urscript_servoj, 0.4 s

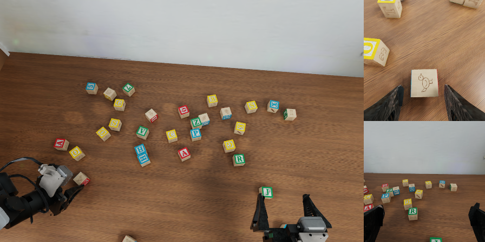R joints 3 1 2 -4 -3 2, 243 -230 194, 99 9 -7, 9 -100 -4, 104. L joints 44 91 31 -18 47 74, 255 330 34, 60 -41 -68, -56 -83 1, 52. Camera 152 -12 747, 43 5 -90, 10 -99 -1
servoj([0.0494, 0.0232, 0.0341, -0.0762, -0.0479, 0.0297]) # right
rq_move(1) # right
servoj([0.7709, 1.5801, 0.5451, -0.3184, 0.8118, 1.2852]) # left
rq_move(129) # left

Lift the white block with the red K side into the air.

servoj([0.7699, 1.5818, 0.5314, -0.2949, 0.8096, 1.2701]) # left
rq_move(130) # left
